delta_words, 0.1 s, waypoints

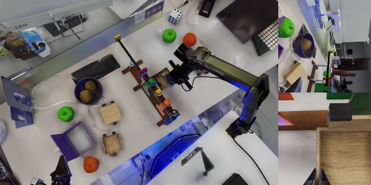R 175 966 281, -39 87 -30, -55 5 84, 3. L -288 822 -69, -14 26 96, 15 -95 28, 39. Camera 1062, 1 97 23, 100 -1 0

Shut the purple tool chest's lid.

R left 1 tipaway 0 close 3 L left 19 down 3 near 8 tipaway 5 ccw 1 tipright 2 open 1
